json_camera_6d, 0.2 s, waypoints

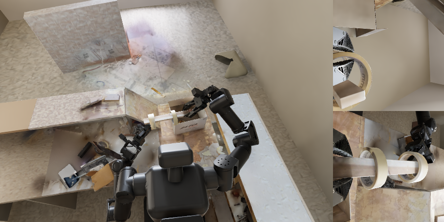R 117 18 1200, -67 52 53, -21 -82 54, 38. L -102 87 1242, 56 -74 38, -2 -47 -88, 15. Camera 1356, -3 -55 -84
{"right": {"position": [0.117, 0.018, 1.200], "rotation": [-0.712, -0.254, -0.655, -0.206, -0.815, 0.541], "gripper": 0.038}, "left": {"position": [-0.102, 0.087, 1.242], "rotation": [-0.829, -0.484, 0.281, -0.023, -0.471, -0.882], "gripper": 0.015}}

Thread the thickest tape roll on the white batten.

{"right": {"position": [0.117, 0.018, 1.200], "rotation": [-0.713, -0.255, -0.654, -0.205, -0.815, 0.541], "gripper": 0.000}, "left": {"position": [-0.048, 0.077, 1.243], "rotation": [-0.824, -0.489, 0.286, -0.031, -0.465, -0.885], "gripper": 0.000}}
